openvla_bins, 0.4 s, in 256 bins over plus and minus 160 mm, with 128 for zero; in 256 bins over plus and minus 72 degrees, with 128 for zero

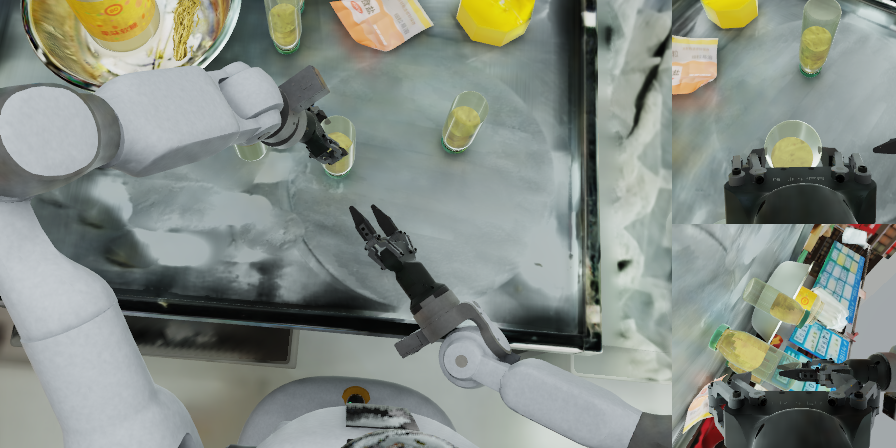R 42 -27 1158, -57 -80 20, -39 5 -92, 95. L 1 -143 1180, 41 3 91, 46 86 -23, 62. Camera 1263, 0 -25 -97

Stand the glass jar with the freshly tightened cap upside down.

128 128 128 101 92 138 237 129 127 134 128 128 128 54
